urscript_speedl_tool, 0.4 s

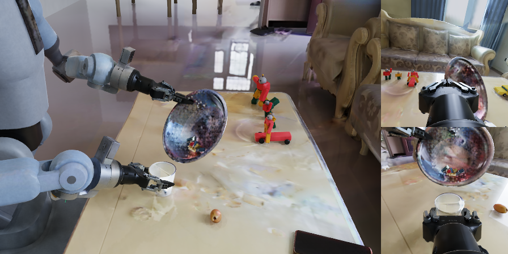R -73 611 805, 65 50 56, 65 0 -76, 68. L 0 437 950, 93 28 -22, -19 -14 -97, 5. Camera 656, 0 48 88, 100 0 0

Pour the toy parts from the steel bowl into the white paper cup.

speedl(in_tool([0.000, 0.000, 0.000, 0.00, 0.00, 0.00]), a=5) # right
rq_move(92) # right
speedl(in_tool([-0.009, 0.019, -0.001, -0.02, 0.00, -0.01]), a=5) # left
rq_move(255) # left
